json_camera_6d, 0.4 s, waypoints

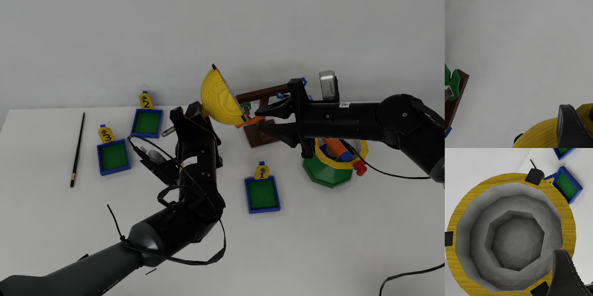R 78 -51 607, -81 -6 58, 28 83 48, 29. L -46 -63 623, -5 -72 69, -46 -60 -65, 25. Camera 782, 0 -52 -86
{"right": {"position": [0.078, -0.051, 0.607], "rotation": [0.507, -0.554, 0.660, 0.283, 0.830, 0.480], "gripper": 0.029}, "left": {"position": [-0.046, -0.063, 0.623], "rotation": [-0.887, 0.349, 0.302, -0.459, -0.602, -0.653], "gripper": 0.025}}

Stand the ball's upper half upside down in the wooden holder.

{"right": {"position": [0.078, -0.053, 0.610], "rotation": [0.511, -0.576, 0.638, 0.296, 0.815, 0.498], "gripper": 0.030}, "left": {"position": [-0.045, -0.061, 0.627], "rotation": [-0.891, 0.342, 0.298, -0.452, -0.615, -0.646], "gripper": 0.000}}
